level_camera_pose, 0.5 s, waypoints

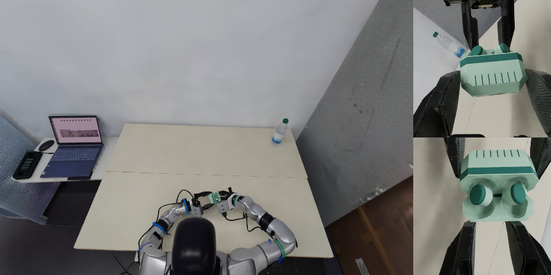R 87 926 400, -55 66 50, -30 -72 62, 24. L 39 924 383, 94 1 34, 22 76 -62, 54. Camera 1008, 1 76 65, 100 -2 0
R522731350445566550470428562024 L510731346594501534522576438054

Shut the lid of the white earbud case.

R521730350445566551470427562023 L510731346594501534521576438013
